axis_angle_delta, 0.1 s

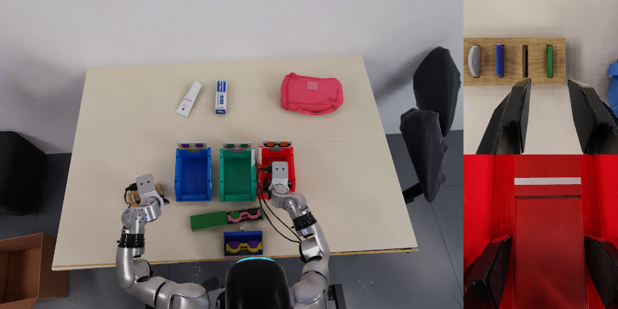R 392 -111 20, 65 -1 -76, -1 -100 0, 56. L 319 292 63, 51 17 -84, 31 -95 0, 30. Camera 33 38 1035, 41 0 -91, 0 -100 0

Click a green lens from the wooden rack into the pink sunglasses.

right position: -0.2 0.0 0.2; rotation: 0.36 0.47 0.80 0.3; gripper: 5.6
left position: 0.0 0.0 0.0; gripper: 2.8
